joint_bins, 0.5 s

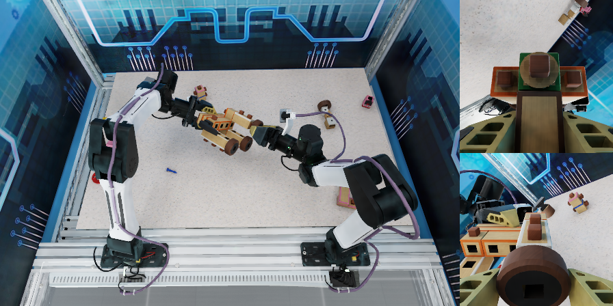R joints 20 91 30 55 -31 40, 354 -78 173, 61 79 -9, 52 -48 -70, 51. L joints -13 120 96 -50 65 -56, 401 66 168, -7 -91 -41, 59 -37 71, 31. Camera -165 -2 933, 49 1 -87, -1 -100 -2

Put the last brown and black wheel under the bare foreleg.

130 132 132 129 130 128 103 128 131 133 120 129 132 49
